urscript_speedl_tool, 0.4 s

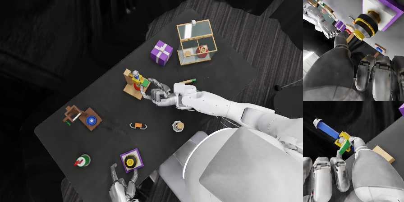R -24 834 251, -68 -33 66, 67 8 74, 39, tips -48 -73 200, -46 -120 199, -22 -77 98, -3 -78 93, 16 -85 82. L -119 898 -159, 18 66 73, -97 0 23, 86, tips -61 46 199, -63 146 198, -28 75 100, -8 77 94, 9 86 86. Camera 996, 0 98 19, 100 0 0

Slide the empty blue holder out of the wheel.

speedl(in_tool([0.003, -0.003, -0.004, 0.01, 0.00, 0.00]), a=5) # right
rq_move(117) # right
set_thumb([-0.003, 0.006, 0.001]) # right
set_index([-0.003, -0.007, 0.001]) # right
set_middle([0.000, 0.000, 0.000]) # right
set_ring([0.000, 0.000, 0.000]) # right
set_little([0.000, 0.000, 0.000]) # right
speedl(in_tool([-0.014, 0.001, 0.006, 0.00, 0.00, 0.00]), a=5) # left
rq_move(22) # left
set_thumb([0.000, 0.000, 0.000]) # left
set_index([0.000, 0.000, 0.000]) # left
set_middle([0.000, 0.000, 0.000]) # left
set_ring([0.000, 0.000, 0.000]) # left
set_little([0.000, 0.000, 0.000]) # left
